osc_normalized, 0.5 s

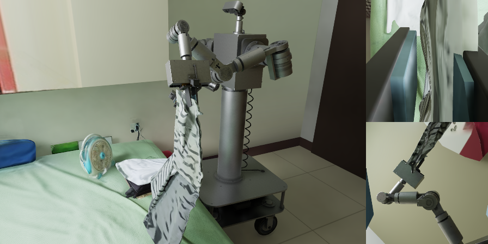R 290 -199 433, 38 92 5, -76 34 -55, 55. L 505 561 660, 3 47 -88, 100 5 6, 12. Camera 855 1408 923, -33 -88 -34, -94 35 0

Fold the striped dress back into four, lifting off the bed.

[0.000, 0.000, 0.000, 0.000, 0.000, 0.000, -0.34, 0.023, 0.011, 0.070, -0.002, 0.025, -0.008, 1.00]
